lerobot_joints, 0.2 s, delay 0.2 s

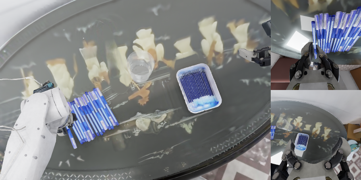R joints -93 -78 117 -118 -59 -32 71, 458 -343 273, 79 22 -57, 28 -96 2, 126. L joints 70 -69 -54 -74 50 32 -78, 390 236 35, 0 0 -100, 19 -98 0, 8. Camera 171 56 1029, 28 -6 -96, -22 -98 0
{"right_j1.pos": -93.3, "right_j2.pos": -77.6, "right_j3.pos": 116.9, "right_j4.pos": -118.4, "right_j5.pos": -59.2, "right_j6.pos": -31.7, "right_j7.pos": 71.5, "right_grip.pos": 100, "left_j1.pos": 70.3, "left_j2.pos": -68.8, "left_j3.pos": -54.4, "left_j4.pos": -73.6, "left_j5.pos": 50.5, "left_j6.pos": 32.5, "left_j7.pos": -78.3, "left_grip.pos": 6}

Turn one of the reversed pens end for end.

{"right_j1.pos": -93.3, "right_j2.pos": -77.6, "right_j3.pos": 116.9, "right_j4.pos": -118.4, "right_j5.pos": -59.2, "right_j6.pos": -31.7, "right_j7.pos": 71.5, "right_grip.pos": 100, "left_j1.pos": 62.9, "left_j2.pos": -61.7, "left_j3.pos": -39.2, "left_j4.pos": -74.1, "left_j5.pos": 49.0, "left_j6.pos": -8.4, "left_j7.pos": -74.7, "left_grip.pos": 0}
